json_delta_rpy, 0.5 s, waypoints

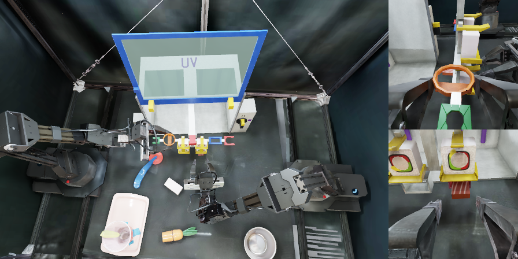R 61 -23 80, 98 13 -18, 13 -99 -3, 39. L 115 101 160, 14 -96 -26, -99 -13 -6, 45. Camera -192 -4 1000, 39 2 -92, 6 -100 1

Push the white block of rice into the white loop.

{"right": {"position": {"x": -98.9, "y": 26.9, "z": -19.3}, "rotation": {"roll": -2.0, "pitch": 7.8, "yaw": 33.0}, "grip": 0.99}, "left": {"grip": 0.00}}
